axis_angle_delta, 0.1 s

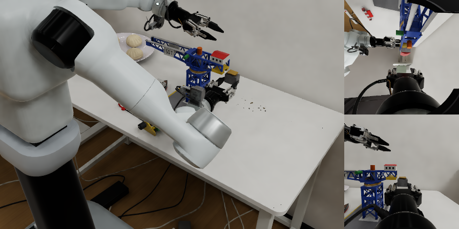R 620 -254 161, 100 5 -1, 5 -100 -1, 46. L 612 -189 320, 16 -95 -26, 99 17 0, 63. Camera -436 -816 919, 62 49 -61, 62 -79 0

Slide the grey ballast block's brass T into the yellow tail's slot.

right position: -0.1 0.1 0.0; rotation: -0.46 0.56 0.69 0.6; gripper: 0.0
left position: 0.0 0.0 0.0; gripper: 6.3
